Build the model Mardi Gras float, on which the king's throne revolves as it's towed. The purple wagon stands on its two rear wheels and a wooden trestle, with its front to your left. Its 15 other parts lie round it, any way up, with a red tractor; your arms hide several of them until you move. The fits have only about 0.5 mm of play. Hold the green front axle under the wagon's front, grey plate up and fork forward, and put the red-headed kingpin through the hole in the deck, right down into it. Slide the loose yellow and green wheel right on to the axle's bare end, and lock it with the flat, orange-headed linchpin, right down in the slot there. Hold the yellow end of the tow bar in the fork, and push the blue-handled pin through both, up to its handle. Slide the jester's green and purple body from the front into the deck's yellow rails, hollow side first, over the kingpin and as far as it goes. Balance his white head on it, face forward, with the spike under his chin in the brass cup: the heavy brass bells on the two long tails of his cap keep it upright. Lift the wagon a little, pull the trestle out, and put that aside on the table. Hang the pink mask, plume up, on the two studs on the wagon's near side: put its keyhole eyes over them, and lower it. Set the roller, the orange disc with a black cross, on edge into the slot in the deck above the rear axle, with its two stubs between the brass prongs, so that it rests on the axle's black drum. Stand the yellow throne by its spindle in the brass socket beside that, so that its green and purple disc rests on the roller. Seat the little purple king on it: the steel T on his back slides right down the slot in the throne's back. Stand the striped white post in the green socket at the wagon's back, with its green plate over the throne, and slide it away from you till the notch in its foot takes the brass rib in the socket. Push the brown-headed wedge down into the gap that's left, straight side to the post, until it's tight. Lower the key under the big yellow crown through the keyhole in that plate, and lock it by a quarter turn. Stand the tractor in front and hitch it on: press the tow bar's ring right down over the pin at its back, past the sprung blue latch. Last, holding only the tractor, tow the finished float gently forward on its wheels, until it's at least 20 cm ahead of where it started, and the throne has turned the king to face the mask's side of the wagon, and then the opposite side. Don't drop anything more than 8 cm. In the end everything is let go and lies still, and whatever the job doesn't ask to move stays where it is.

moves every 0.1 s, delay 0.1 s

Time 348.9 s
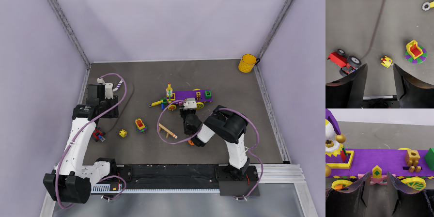C560 R523717384497501600600496503029 L429693357502579562600500496046

R500495483499496501500 L481503492499492501500
R497495479497493497500 L489505494498495501500
R491484480499491498500 L494506495498497501500
R482480486497488494500 L497506496
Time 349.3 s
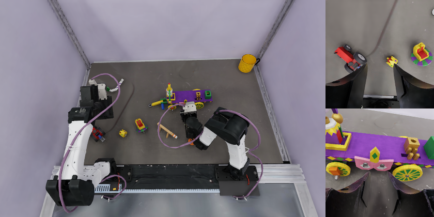C560 R525723378494509599599488508029 L424692356497578563600501504046

R477484491494486489500 L497507496
R473494494488483481500 L497507496
R469498495485480477500 L497506496
R468498492483478475500 L497505497
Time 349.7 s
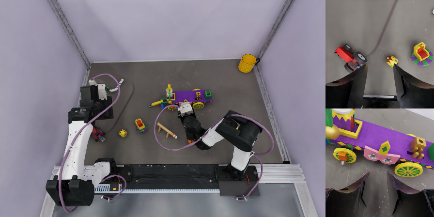C560 R522723374485522596594473521029 L423693356497578562600501504046

R471498487482476475500 L498503498
R477499480480475475500 L499502499
R482499476478475475500
R488497470476474477500
